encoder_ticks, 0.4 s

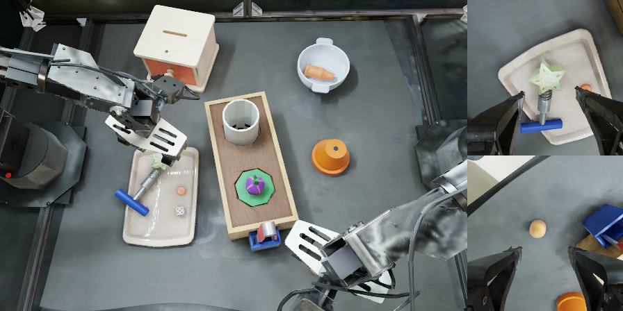R joints 31 11 9 0 68 -25, -209 -130 104, -1 2 -100, 53 85 1, 54. L joints 1 -5 37 1 57 -65, 0 187 69, 1 0 -100, -43 -90 0, 57. Camera -249 1 696, 37 4 -93, 2 -100 -4
2404,2174,2150,2044,2822,1762,54,2055,1995,2465,2059,2702,1304,57

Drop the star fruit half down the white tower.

2423,2194,2174,2041,2785,1760,54,2061,1993,2463,2055,2704,1307,58
